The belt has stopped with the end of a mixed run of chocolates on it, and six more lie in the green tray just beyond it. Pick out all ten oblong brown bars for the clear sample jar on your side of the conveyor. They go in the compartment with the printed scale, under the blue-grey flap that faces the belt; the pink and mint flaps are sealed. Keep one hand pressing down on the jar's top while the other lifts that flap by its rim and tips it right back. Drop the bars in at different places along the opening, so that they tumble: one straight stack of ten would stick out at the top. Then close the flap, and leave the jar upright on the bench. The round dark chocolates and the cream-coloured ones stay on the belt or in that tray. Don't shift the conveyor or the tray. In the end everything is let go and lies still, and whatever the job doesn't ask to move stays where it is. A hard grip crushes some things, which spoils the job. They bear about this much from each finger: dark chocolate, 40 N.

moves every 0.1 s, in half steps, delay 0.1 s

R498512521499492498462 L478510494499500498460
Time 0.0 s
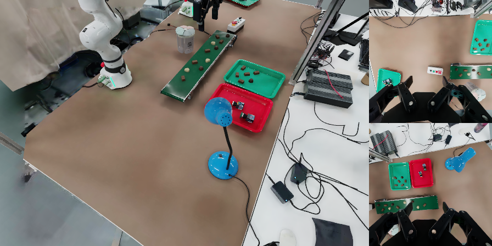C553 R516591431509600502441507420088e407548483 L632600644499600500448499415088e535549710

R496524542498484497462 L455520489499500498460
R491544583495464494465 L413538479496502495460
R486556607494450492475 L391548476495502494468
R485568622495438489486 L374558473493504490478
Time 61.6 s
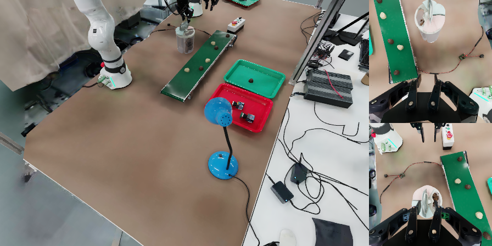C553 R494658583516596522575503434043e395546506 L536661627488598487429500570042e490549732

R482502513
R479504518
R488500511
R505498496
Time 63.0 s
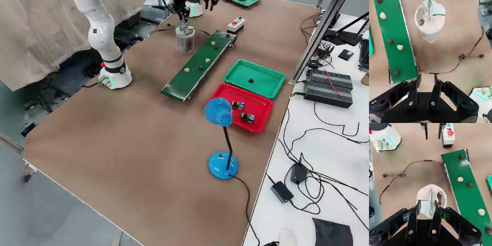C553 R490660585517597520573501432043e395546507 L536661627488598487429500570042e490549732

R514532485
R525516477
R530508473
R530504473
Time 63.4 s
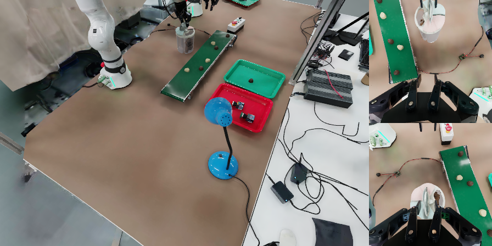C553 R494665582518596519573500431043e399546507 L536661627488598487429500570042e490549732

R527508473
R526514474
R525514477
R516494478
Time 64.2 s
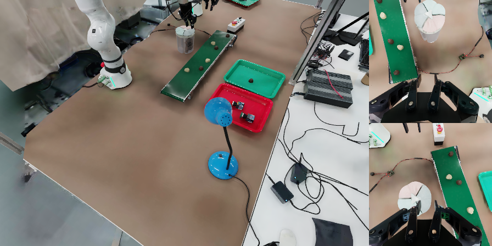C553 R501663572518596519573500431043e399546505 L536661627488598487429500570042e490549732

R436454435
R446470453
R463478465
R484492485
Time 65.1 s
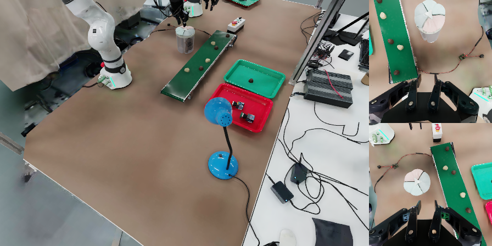C553 R488652557518596519573500431043e374546502 L536661627488598487429500570042e490549732

hold
hold
hold
hold
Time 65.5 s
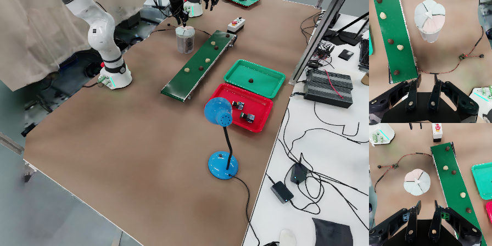C553 R488652557518596519573500431043e374546502 L536661627488598487429500570042e490549732

hold
hold
hold
hold
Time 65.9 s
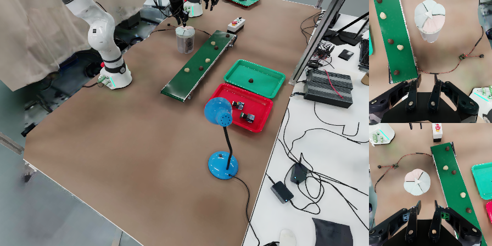C553 R488652557518596519573500431043e374546502 L536661627488598487429500570042e490549732

done
